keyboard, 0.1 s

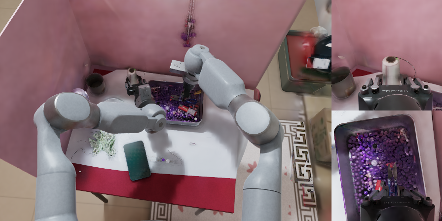R 101 1111 577, -9 100 2, 24 1 97, 21. L -125 1066 657, -32 43 84, 95 11 30, 41. Camera 1151, 2 91 42, 100 -2 0

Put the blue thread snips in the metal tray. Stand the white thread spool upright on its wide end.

R> x12 L> d2 f1 w2 i1 q1 x4
